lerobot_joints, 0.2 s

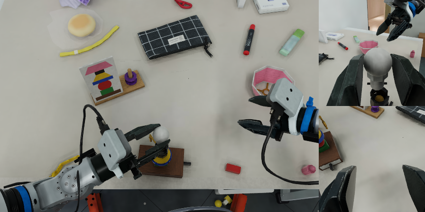R joints -45 -110 41 -16 86 17 43, 274 -193 171, 52 64 -57, 78 -63 0, 59. L joints -97 89 -120 -43 -68 -38 5, 233 8 218, 37 -93 0, -93 -37 -2, 31. Camera 76 32 671, 43 -7 -90, -15 -99 0
{"right_j1.pos": -45.3, "right_j2.pos": -109.9, "right_j3.pos": 41.2, "right_j4.pos": -16.1, "right_j5.pos": 86.0, "right_j6.pos": 16.8, "right_j7.pos": 42.5, "right_grip.pos": 71, "left_j1.pos": -97.1, "left_j2.pos": 88.6, "left_j3.pos": -120.2, "left_j4.pos": -42.8, "left_j5.pos": -68.2, "left_j6.pos": -37.6, "left_j7.pos": 4.8, "left_grip.pos": 38}

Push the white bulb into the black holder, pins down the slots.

{"right_j1.pos": -45.3, "right_j2.pos": -109.9, "right_j3.pos": 41.2, "right_j4.pos": -16.1, "right_j5.pos": 86.0, "right_j6.pos": 16.8, "right_j7.pos": 42.5, "right_grip.pos": 71, "left_j1.pos": -96.6, "left_j2.pos": 88.6, "left_j3.pos": -120.5, "left_j4.pos": -43.3, "left_j5.pos": -68.3, "left_j6.pos": -38.1, "left_j7.pos": 4.4, "left_grip.pos": 0}
